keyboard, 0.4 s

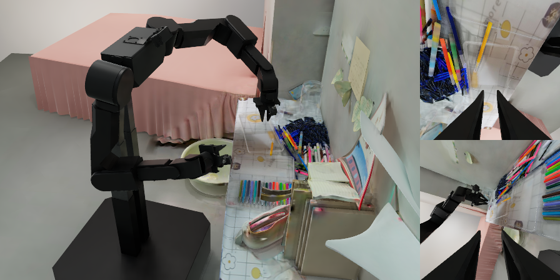R 51 899 1243, 66 14 74, 20 92 -35, 35. L 236 938 1532, 0 100 0, -98 0 -18, 21. Base. Camera 1067, 0 56 83, 100 0 0

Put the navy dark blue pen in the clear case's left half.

B 19 3 -0.4
